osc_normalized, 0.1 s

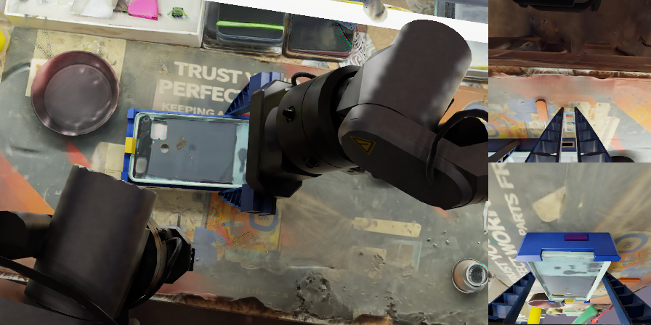R 365 28 20, -3 50 -86, -100 -7 0, 88. L 250 108 15, 9 0 -100, -8 100 0, 14. Camera 206 -12 789, 19 3 -98, 14 -99 0

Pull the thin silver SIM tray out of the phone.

[0.000, 0.000, 0.000, 0.000, 0.000, 0.000, -0.49, 0.003, 0.002, 0.003, 0.000, -0.009, 0.002, 0.48]
